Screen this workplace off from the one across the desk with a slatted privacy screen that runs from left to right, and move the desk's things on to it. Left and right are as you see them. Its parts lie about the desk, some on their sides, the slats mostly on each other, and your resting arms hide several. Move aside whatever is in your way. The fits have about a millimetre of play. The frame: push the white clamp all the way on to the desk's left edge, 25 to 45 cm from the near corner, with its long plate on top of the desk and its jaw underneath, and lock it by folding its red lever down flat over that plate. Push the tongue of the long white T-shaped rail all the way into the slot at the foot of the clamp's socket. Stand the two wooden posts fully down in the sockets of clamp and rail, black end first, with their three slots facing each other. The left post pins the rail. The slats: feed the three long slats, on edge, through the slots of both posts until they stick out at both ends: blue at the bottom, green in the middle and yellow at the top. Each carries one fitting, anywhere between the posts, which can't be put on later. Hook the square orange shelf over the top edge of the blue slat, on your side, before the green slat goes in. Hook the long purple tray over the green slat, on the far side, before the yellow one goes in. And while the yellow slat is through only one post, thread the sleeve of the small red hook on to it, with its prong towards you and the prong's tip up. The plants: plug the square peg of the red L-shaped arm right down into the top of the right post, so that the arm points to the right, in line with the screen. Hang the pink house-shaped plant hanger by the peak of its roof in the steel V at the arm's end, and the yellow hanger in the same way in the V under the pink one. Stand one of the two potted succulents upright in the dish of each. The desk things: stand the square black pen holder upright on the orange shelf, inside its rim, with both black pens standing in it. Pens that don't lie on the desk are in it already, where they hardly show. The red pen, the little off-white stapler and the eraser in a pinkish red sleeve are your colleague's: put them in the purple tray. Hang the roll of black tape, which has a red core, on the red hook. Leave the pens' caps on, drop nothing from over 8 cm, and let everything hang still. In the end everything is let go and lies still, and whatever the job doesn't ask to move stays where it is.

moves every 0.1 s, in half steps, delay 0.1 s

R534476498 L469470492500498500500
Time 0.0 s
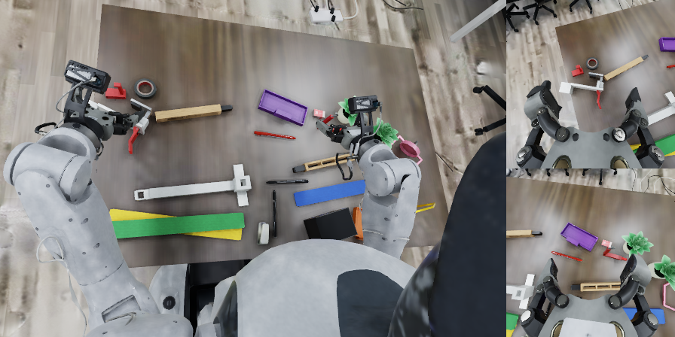C569 R608670336481557580597499524121e628668215 L465667328518557580597501477121e481663212

R566450497 L441440486500496500500
R582442502 L425436487502492502500
R574454503 L429456487502492502500e427478487
R566464499 L435470486500494500500e424474473
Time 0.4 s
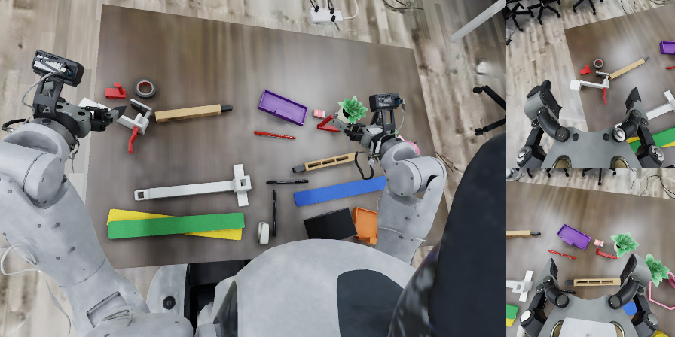C569 R620661335480557580597499525121e633667217 L453657326516556581598500481121e474661213

R568470499e550486505 L430486481498496502500
R570474499502500498500e560482500 L429490481498494500500
R574482499 L429492481498492500500e450474475
R574486499 L429492483500494500500e446470470
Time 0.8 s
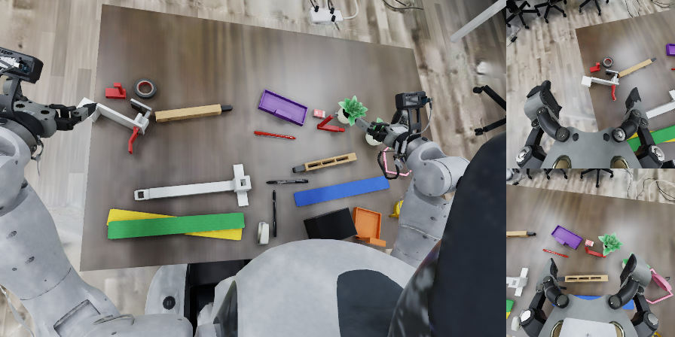C569 R633656335480556580597499525121e642664218 L440654322513557581599499485121e463657210

R576488497500500500500 L427498481498494502500
R572488497e553476490 L430498481498494500500
R576490499e559470488 L459496489
R576494497 L484500495e477482480
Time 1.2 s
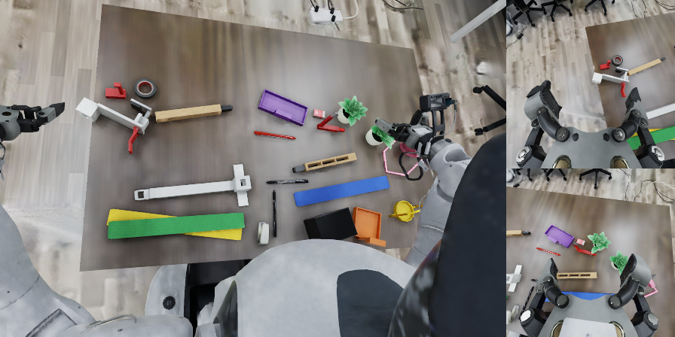C569 R648653334479556580597500526121e650661218 L427652319510557582599499488121e456652206

R570494497 L500500500e478482475
R544494499 L500506498
R536496498e533478490
R534496498e537474485
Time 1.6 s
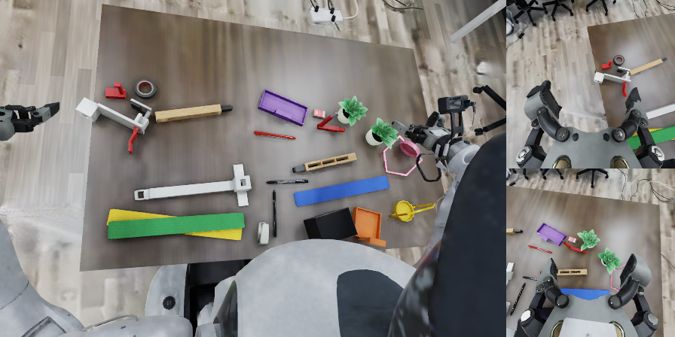C569 R657652334479556580597500526121e656657217 L427653319510557581599500488121e453651204

R538498497
R530498498 Le489490487
R522498498 Le489490487
R518498499
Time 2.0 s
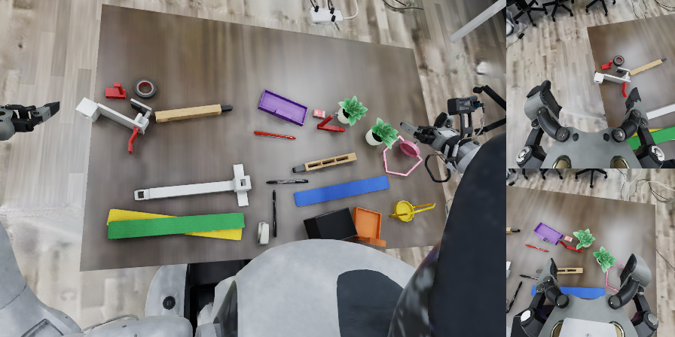C569 R662651334480556580597499525121e659654215 L427653319510557581599500488121e452650203

R516498501e522484492
R518498501e523482490
R520500499500498498500
R516498499
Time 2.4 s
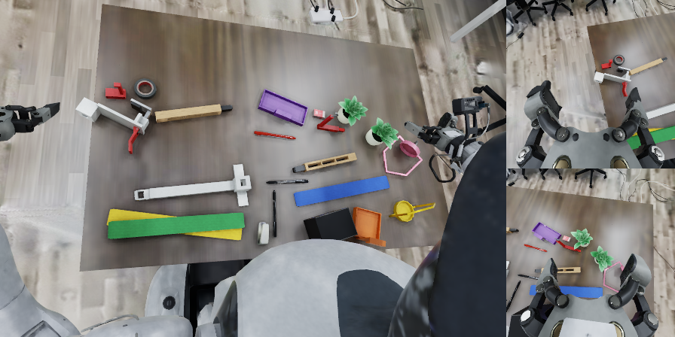C569 R664651334479556580597499526121e662652214 L427653319510557581599500488121e452649203

R510500499
Le495494492
Le495494492
hold
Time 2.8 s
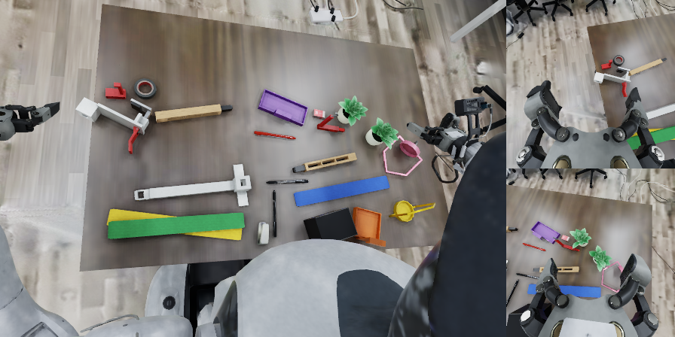C569 R665651334479556580596499526121e662652214 L427653319510557581599500488121e451649202

hold
hold
hold
L507528508504504500460
L511556513506508498460
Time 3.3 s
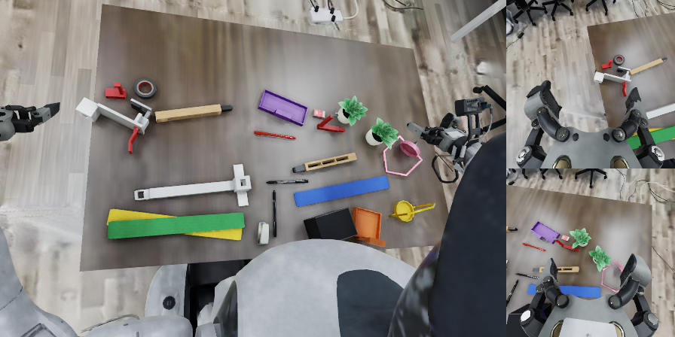C569 R666651334479556580597499526121e662652214 L427654320511556582599501487109e452649202

L513574513504508494465
L511570515504508496484
L513570517504508498495
L515572517504508498500
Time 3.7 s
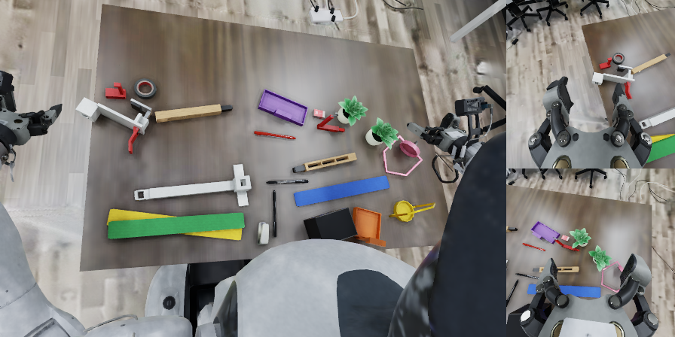C569 R666651334479556580597499526121e662652214 L430670323518553583598499480075e456652203

L515572517504510498500
L513572517504510498500e492496507
L513570517502510498500e482490505
L513576513498512502500
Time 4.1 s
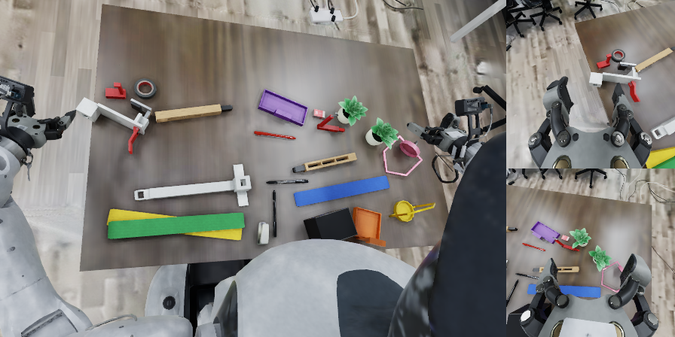C569 R666651334479556580597499526121e662652214 L433684327524550583596499472075e456652205

L513572515500512502500
L511562517500510500500e477486520
L509542511e468478508
L504536506498506502500
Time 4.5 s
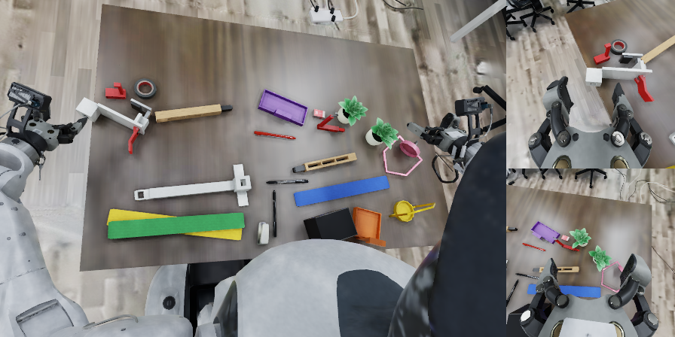C569 R666651334479556580597499526121e662652214 L434694329528550582595500468075e453651208

L509536507498508500500
L507534508498506500500
L505522510e477482512
L504518506500504500500e472478508
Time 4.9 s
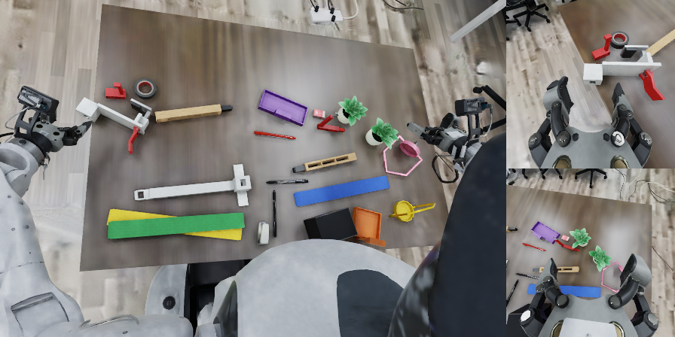C569 R666651334479556580597499526121e662652214 L436700331531550581594500465075e450649211

L504520500498506502500
L502516504
L504512506498502500500
L504512506500504500500e483484511
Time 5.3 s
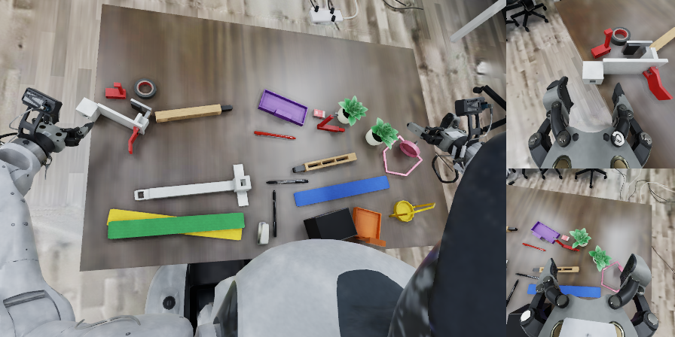C569 R666651334479556580597499526121e662652214 L436704331532551580593500462075e447646213

L506514506e481482511
L500512500
hold
hold
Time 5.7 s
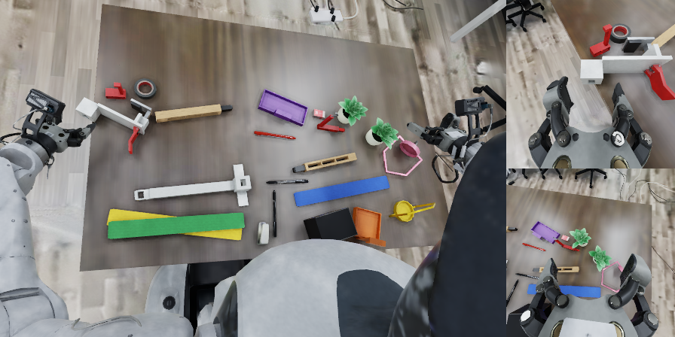C569 R666651334479556580597499526121e662652214 L436706332533551579592500461075e446645215

L500496502
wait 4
L507506514
L512514525
L516518527
L514518525
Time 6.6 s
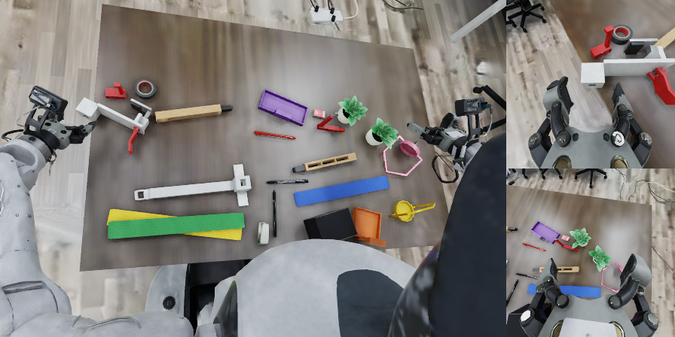C569 R666651334479556580597499526121e662652214 L438708335534551579592501461075e446645218

L514516523e500496528
L513516521e498494526
L507512514
L503508508
